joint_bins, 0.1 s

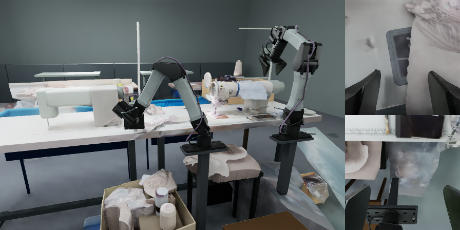R joints -11 85 111 -87 -5 -11, 274 -293 317, 49 0 -87, 3 -100 1, 86. L joints 62 116 57 9 66 47, 314 535 33, 93 -20 -32, -20 -98 3, 56. Camera -827 626 438, 92 -25 -29, -26 -97 0

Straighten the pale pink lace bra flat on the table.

128 128 128 128 128 128 254 128 130 128 130 128 128 163
